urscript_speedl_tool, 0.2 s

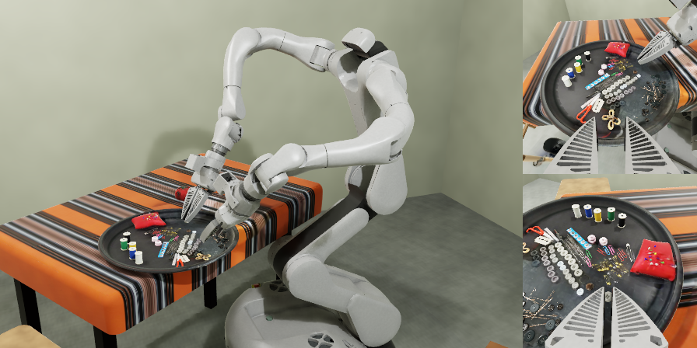R -253 789 1736, -42 81 -42, -71 0 71, 11. L -145 725 1470, -49 74 46, 69 0 73, 47. Camera 826, 0 34 94, 100 0 0

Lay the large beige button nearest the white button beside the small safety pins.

speedl(in_tool([-0.014, 0.015, 0.004, 0.00, 0.00, 0.00]), a=5) # right
rq_move(237) # right
speedl(in_tool([0.000, 0.000, 0.000, 0.00, 0.00, 0.00]), a=5) # left
rq_move(152) # left
